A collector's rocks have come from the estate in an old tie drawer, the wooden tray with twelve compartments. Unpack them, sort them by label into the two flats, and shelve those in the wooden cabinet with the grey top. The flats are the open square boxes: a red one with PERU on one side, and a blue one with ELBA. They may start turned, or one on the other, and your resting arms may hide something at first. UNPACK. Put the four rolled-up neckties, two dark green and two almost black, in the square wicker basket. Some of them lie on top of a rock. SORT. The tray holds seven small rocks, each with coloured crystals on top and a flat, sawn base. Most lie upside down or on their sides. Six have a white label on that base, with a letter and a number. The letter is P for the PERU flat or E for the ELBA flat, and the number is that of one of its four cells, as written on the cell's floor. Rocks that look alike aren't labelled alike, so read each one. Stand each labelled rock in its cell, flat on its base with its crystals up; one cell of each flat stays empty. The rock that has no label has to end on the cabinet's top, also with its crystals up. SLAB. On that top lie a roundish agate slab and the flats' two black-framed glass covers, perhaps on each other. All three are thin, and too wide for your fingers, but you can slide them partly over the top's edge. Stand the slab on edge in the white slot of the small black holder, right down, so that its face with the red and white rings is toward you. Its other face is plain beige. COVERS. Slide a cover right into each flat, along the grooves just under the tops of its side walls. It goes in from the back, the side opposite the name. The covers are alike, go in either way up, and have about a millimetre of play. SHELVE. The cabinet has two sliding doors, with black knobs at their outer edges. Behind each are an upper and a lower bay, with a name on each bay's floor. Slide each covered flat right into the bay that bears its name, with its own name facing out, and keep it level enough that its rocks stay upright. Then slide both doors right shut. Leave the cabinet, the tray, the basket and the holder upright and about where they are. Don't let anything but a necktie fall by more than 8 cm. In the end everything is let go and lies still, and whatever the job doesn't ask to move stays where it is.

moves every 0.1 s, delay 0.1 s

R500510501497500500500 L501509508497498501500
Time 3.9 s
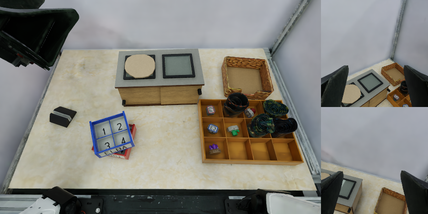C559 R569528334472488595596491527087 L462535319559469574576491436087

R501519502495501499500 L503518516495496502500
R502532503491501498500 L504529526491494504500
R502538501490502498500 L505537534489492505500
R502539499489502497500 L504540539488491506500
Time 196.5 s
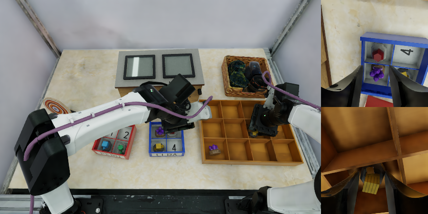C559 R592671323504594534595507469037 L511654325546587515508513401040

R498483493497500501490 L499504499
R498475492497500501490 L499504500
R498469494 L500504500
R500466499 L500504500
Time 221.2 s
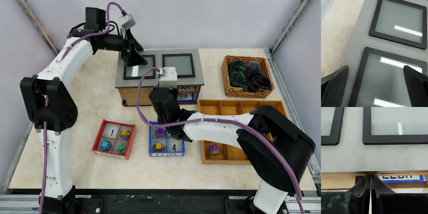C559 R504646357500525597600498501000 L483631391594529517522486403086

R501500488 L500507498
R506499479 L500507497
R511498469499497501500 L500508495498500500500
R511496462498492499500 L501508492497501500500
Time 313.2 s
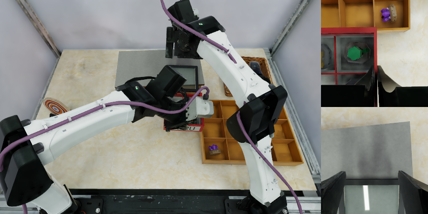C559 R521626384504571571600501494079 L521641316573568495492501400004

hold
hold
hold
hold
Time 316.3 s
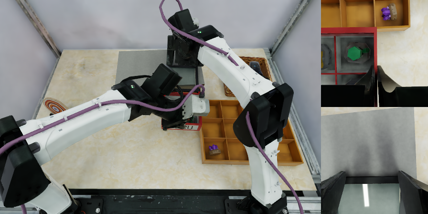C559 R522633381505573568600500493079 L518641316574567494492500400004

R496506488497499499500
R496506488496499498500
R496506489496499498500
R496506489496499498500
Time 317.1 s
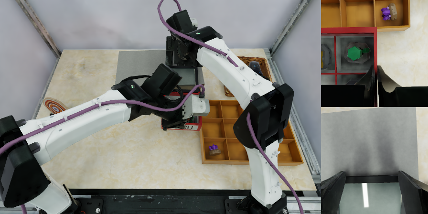C559 R521633380505573568600499494079 L518641316574567494492500400004

R500506493496499499500
R501506495497499500500
R501506496497499500500
R500505496
R500505497
R500505497
R501505497
R501505497
R501505497
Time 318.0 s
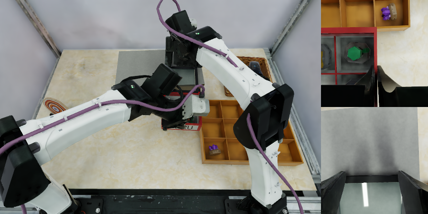C559 R521633379505573568600500493079 L518641316573568493492499400004

R500505498
R501505499
R501505499
R501505499
R500504499
R500504499
R500504499
R500504499
R500504499
R500504499
R500504499
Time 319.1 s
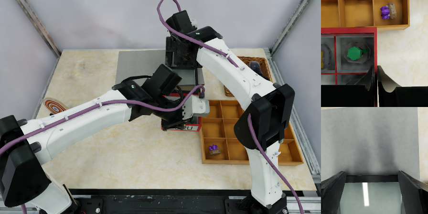C559 R521633379504574568600500494079 L518642316573568493492499400004

R500504499
R500504499
R501503499
R501503499
R501503499
R500504499 L500499501
R500504499
R500506499 L500499503
R500507499 L500499505501501500497
R500508499 L500500506
R501509499 L500500506
R501508499 L500501507
R501507498 L500502507
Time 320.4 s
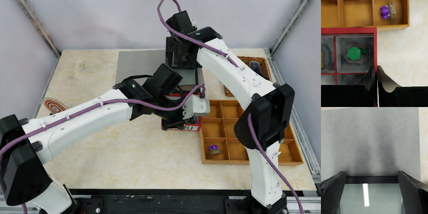C559 R520633380504573568600500494079 L518642316573568492492498400004

R501506497 L500503507
R501506497 L500503507
R501506496 L500503508
R501506497 L499502507
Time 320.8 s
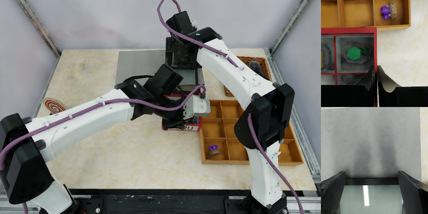C559 R520633379504573568600501494079 L519643317573568492491498400004

R501506496 L498503507
R501506496 L498504507
R501506496 L498505507
R501505496 L498506507
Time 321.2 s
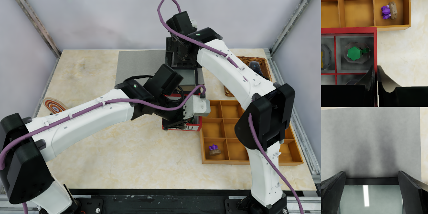C559 R520633379503573568600501494079 L519643317573568492491498400004

R501506496 L498505508
R501506496 L498505508
R501506496 L498504510
R501505496 L498503511
R501506496 L498502513
R501506496 L498501513
R501506496 L498501512
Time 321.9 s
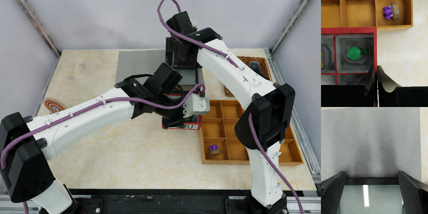C559 R520633379503573568600501494079 L519643319573568493492499400004

R501506496 L498500507
R501506496 L498499503
R501505496 L498499502
R501506496 L497499501
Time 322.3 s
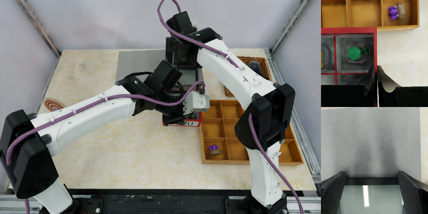C559 R520633379503573568600501494079 L519643321573568494492500400004

R501506496 L497499500
R501506496 L497499500
R501506496 L497499500
R501506496 L497499500
R501506496 L497499499
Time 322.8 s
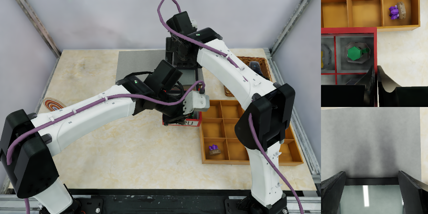C559 R520633379503573568600501494079 L519643321573568494491500400004

R501505496 L498499499
R502506496
R501505496
R501506496
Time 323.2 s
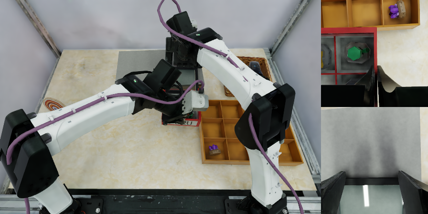C559 R520633379503573568600501494079 L519643321573568493491500400004

R501506496
R501506493497501498500
R501507491496501498500
R501507486494501498500
R501508482492501498500
R500508477489501499500
R500509473488501499500
R499509472487501499500
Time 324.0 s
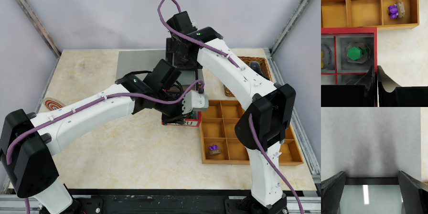C559 R520633377503576565600501495079 L519643321573568493490500400004

R499509473488502499500
R498510472487502499500
R498510473488502499500
R497510474488502499500
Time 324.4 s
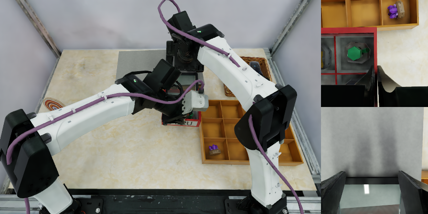C559 R520634371502582558600501495079 L519643321573568492490499400004

R497510475488502499500
R497511474488501499500
R496511474488501499500
R495511476488501499500
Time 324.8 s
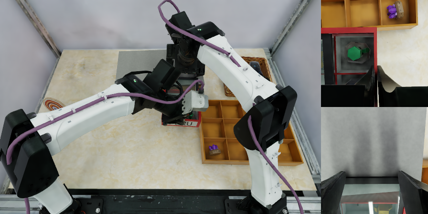C559 R520634367502585552600501494079 L519643321573568492490499400004

R495511473487501499500
R495511475488501499500
R495510477489501499500
R495510480490501499500
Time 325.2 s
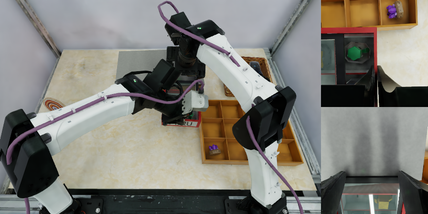C559 R520634362502589546600501493079 L519643321573568492490499400004

R495510482491501499500
R495510485493501499500
R495510489494500499500
R495509490495501499500
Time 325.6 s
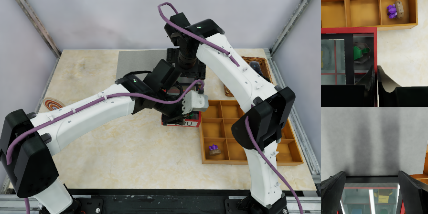C559 R520634360502591542600501493079 L518643321573568492490499400004

R495509490495501499500
R496506493497501499500
R496502497
R496493502502502499500
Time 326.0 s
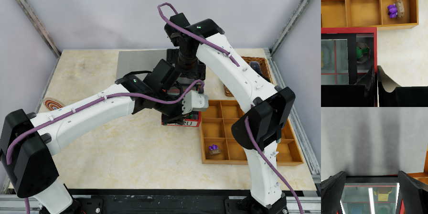C559 R520634359502591541600501494079 L518643321573568493491499400004

R496484507506502500500
R497484510508502500500
R496484512509502501500
R495484514509502501500
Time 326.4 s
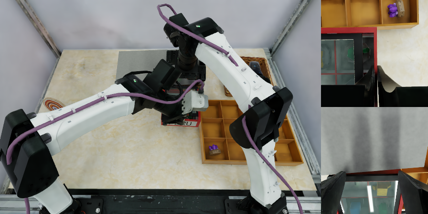C559 R520634357502593538600500494079 L518643321572569493491499400004

R495484514510502501500 L502499500
R495485514510502501500 L502499500
R495485514510502501500 L502499500
R495485514510502501500 L502499500
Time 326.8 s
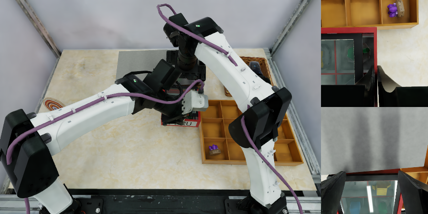C559 R520634357503593538600499494079 L518643321572569493491499400004

R495485514509502502500 L502499501
R497487513508502502500
R499490514507503502500
R502495512506503502500
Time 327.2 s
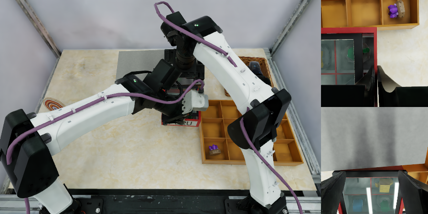C559 R519631357503591540600499495079 L518643321573568493491499400004

R501496511505503502500
R500497509504502502500
R500498504
R501499501
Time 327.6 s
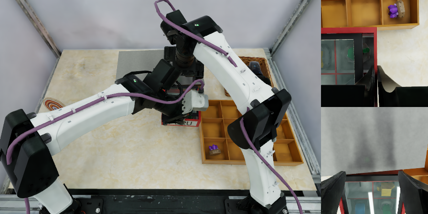C559 R518631360502590544600501493079 L518643321573568493491499400004

R502500500
R503499498
R503497498
R502496499
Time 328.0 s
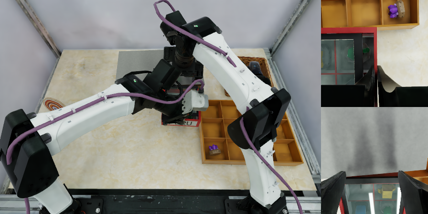C559 R518632360503590544600500493079 L518643321573568493491499400004

R502495499
R502495499
R501496499
R500498499
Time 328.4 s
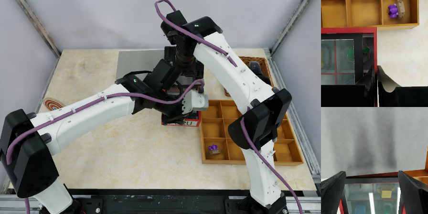C559 R518631360503589545600501492079 L518643321573568493491499400004

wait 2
R500502499
R501499498498500499500 L500500497
R501496496 L500499493501500499497
R500493498 L500499484
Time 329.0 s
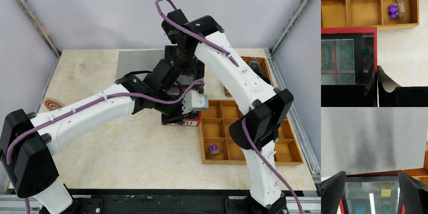C559 R519629360502589545600501492079 L518643321573568493491499400004

R499495500499500500500 L498499477
R499502500 L490498470
R499512499496500498500 L483494468
R498514501496500498500 L469493476499495500497
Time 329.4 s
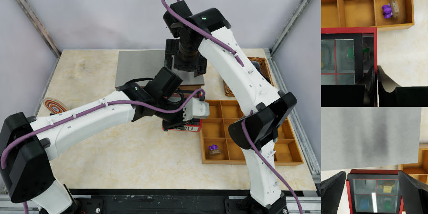C559 R519624360501588548600503492079 L518645315573568492488501401004

R497513504497500498500 L459496483499493501497
R499513496501499498460 L452501488499493502497
R502513486503499497460 L447504491498492502497
R507512472510498497460 L446506494498493502497
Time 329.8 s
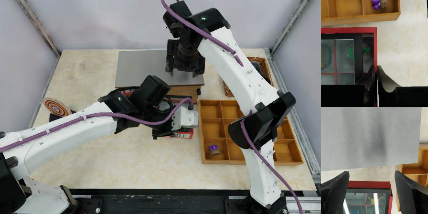C559 R521629357504590544600499492041 L508644310574567495492502400004

R505492471523497501460 L447507492498494502497
R496482483526497504463 L461505490498497502497
R493481488530497505481 L462506486497498502497
R493490492530498504500 L460508484496499502497
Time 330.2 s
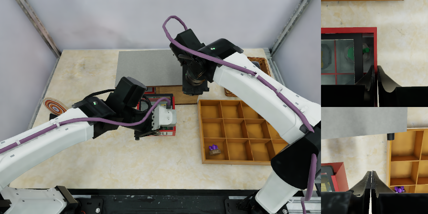C559 R525626343502582558600501495000 L496644312574567502498505400004

R497507490522499501500 L463511483495499502497
R497507484522498500500 L462511484494499502497
R496502486526498502500 L466510484494500502497
R498504486523498501500 L470510483493501502497
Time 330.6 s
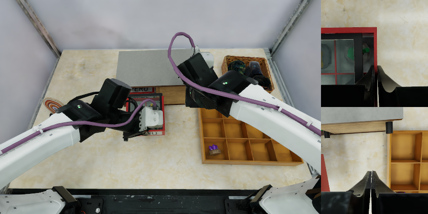C559 R527631334501570572600501498000 L487644313574567505501507400004

R499504484523498501500 L476510486493501502497
R497501491522499502500 L483509488493501501497
R499507489520500500500 L488509490493501501497
R498506490517500500500 L489509490492501501497
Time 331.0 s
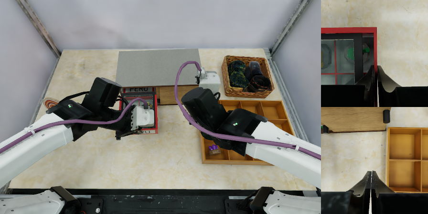C559 R529636325498556583600501501000 L482644314574567507501509400004

R496500498513500500500 L491509488492501501497
R497499500511501500500 L493510490491501501497
R497500499510500499500 L494509492491501501497
R498504496508500498500 L495509494491501501497
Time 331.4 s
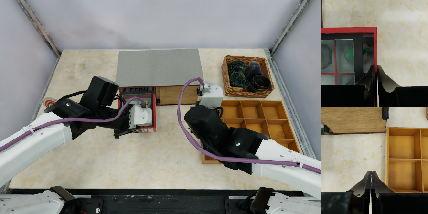C559 R530637323498547588600503501000 L481645315573568507501509400004

R498506495507499498500 L495507495492501501497
R498504496507500498500 L497502496493501500497
R497503498506500498500 L498499495494501499497
R497502499504500498500 L498498497494500499497
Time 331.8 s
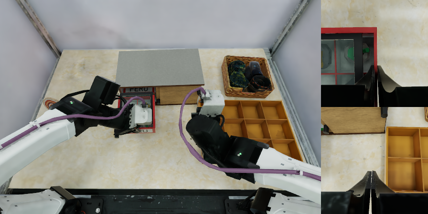C559 R530639320497543590600502502000 L480648317572569506501507400004

R496500501503500498500 L498498498494500499497
R497501501 L498499498494500499497
R497502501 L498499496494500499497
R497503501 L498499493494501499497
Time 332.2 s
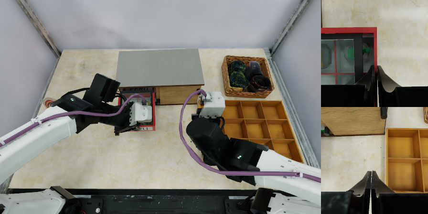C559 R530638321498541591600503501000 L480648319572569506501508400004

R497504500 L498498491494501499497
R498505500 L499498491494501499497
R499505500 L498498492494500499497
R500504500 L498499492494500499497
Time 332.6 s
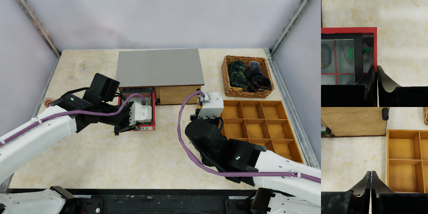C559 R529638321498540592600501502000 L480647318573569505501507400004

L499500493495500500497
L499501494496500500497
L500501496
hold
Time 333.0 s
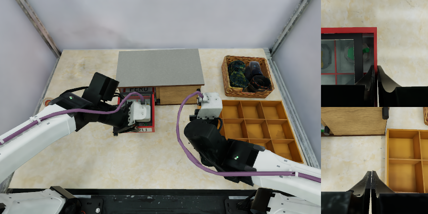C559 R529639321498540592600500502000 L479647316573569502500503400004

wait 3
L500501503498499500497
L500502506
L500503512496500500497
L499503517495499500497
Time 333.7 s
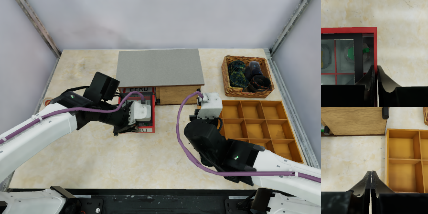C559 R529639321498540592600500502000 L480648318573569500501499400004

L498502518495500500497
L498502515497501500497
L499501506
hold
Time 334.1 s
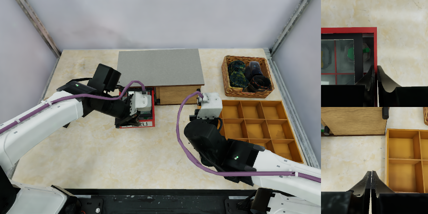C559 R529639321498540592600500502000 L479649324572569499503496400004

L499500497
L499499500
L499499504
L499499509
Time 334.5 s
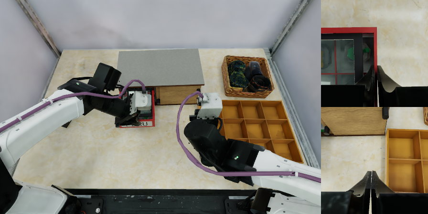C559 R529639321498540592600500502000 L480649324573569498502495400004

L499500512
L498500513
L498500510
L498500507
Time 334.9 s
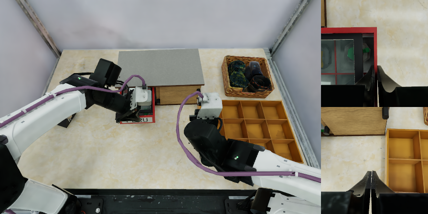C559 R529639321498540592600500502000 L479649328572569498502496400004

L499500503
hold
hold
L499500498
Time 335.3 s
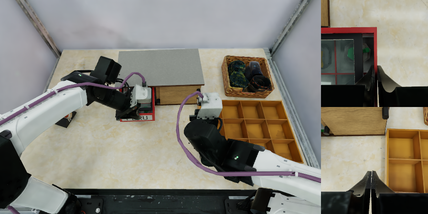C559 R529639321498540592600500502000 L479649329572569498502496400004

L499499498
L499498498
L499496499
L500493500
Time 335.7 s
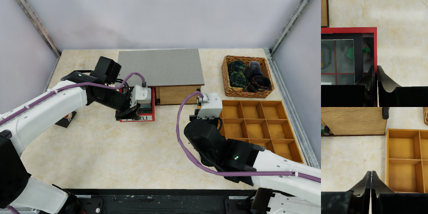C559 R529639321498540592600500502000 L479649329572569497501495400004

L500492500501500500497
L500493500
L500496499
L500497498
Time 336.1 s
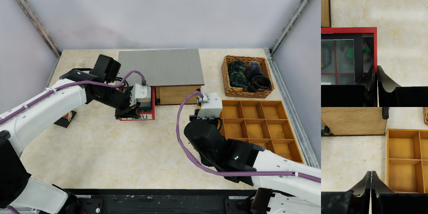C559 R529639321498540592600500502000 L479647329572569498501496400004

L500497499
L500497500
L500497501
L500497502
L500498505
L500499508
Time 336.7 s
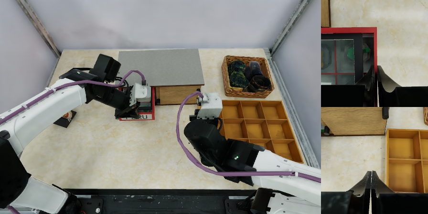C559 R529639321498540592600500502000 L479647329572569497501495400004

L500499508
L500501511503500500497
L499502511504500500497
L500502511504500500497
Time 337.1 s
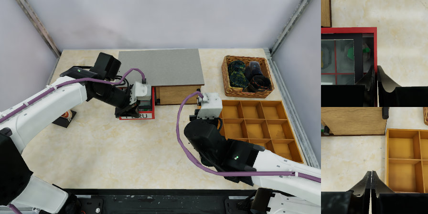C559 R529639321498540592600500502000 L479647330572569497501495400004

L500502511504500500497
L500502512504500500497
L500502510504500500497
L500502509503500500497
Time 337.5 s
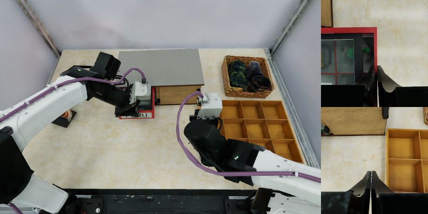C559 R529639321498540592600500502000 L479647331572569497501496400004

L500502508503500500497
L500502508503499500497
L500501508
L501501507
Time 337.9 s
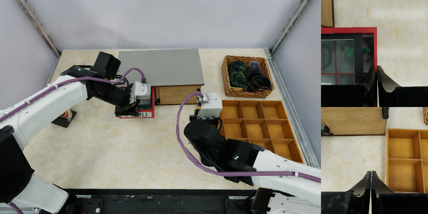C559 R529639321498540592600500502000 L479647332572569498500496400004

L501501506
L500501504
L500500503
hold
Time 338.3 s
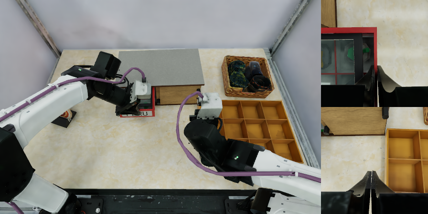C559 R529639321498540592600500502000 L479647333573569499501497400004

hold
hold
hold
hold
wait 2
